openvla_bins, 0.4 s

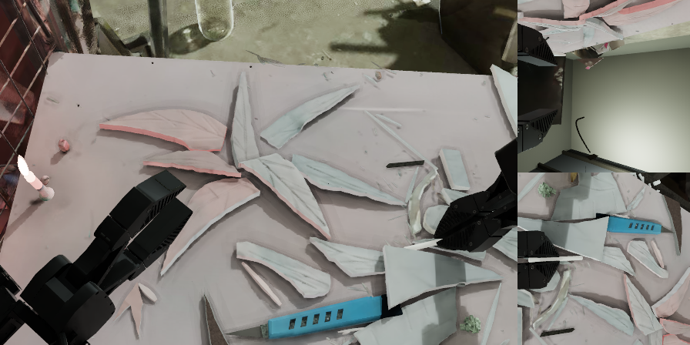R 237 79 798, -49 47 73, -22 -88 42, 5. L -86 25 667, 65 -68 34, -1 -46 -89, 61. Camera 777, 0 -43 -90

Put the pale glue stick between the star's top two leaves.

129 118 113 128 143 161 0 128 128 128 128 128 128 147
